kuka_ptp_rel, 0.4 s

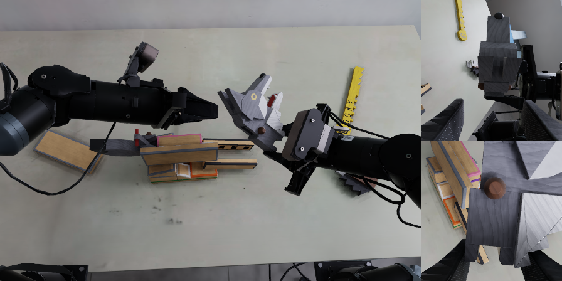R joints 11 66 -35 54 39 -94, 247 -139 205, 44 61 -66, 88 -42 21, 42. L joints -22 89 -59 -77 55 37, 268 0 282, 12 -91 -40, -37 -41 83, 53. Camera 4 0 717, 44 -3 -90, -2 -100 2

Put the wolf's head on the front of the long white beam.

R: PTP_REL {A1 -0.06, A2 0.07, A3 0.06, A4 0.14, A5 -0.02, A6 -0.22}
R: GRIP(0.0)
L: PTP_REL {A1 -2.14, A2 1.33, A3 -0.16, A4 -2.29, A5 -2.09, A6 2.35}
L: GRIP(54.0)
